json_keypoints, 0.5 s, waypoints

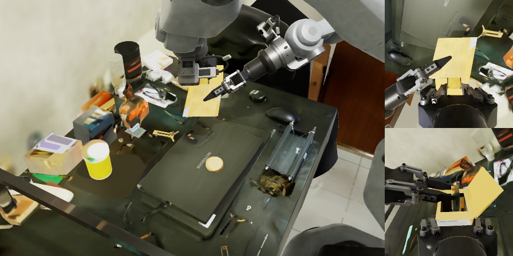R 495 -14 131, 60 65 -47, 24 -71 -66, 64. L 524 -36 176, 13 -56 -82, 91 39 -12, 31. Camera 159 675 771, 35 -63 -70, -87 -49 0
{"right": {"points": [423.5, -91.6, 187.8, 485.1, 15.8, 158.8, 505.5, -44.1, 103.1]}, "left": {"points": [507.9, 31.0, 274.3, 547.5, -26.1, 173.2, 500.6, -46.2, 179.2]}}

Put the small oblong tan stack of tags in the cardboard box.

{"right": {"points": [424.2, -92.0, 188.1, 490.7, 1.1, 145.8, 501.1, -29.7, 116.9]}, "left": {"points": [504.2, 33.0, 268.7, 550.7, -20.3, 166.1, 490.0, -46.9, 174.2]}}
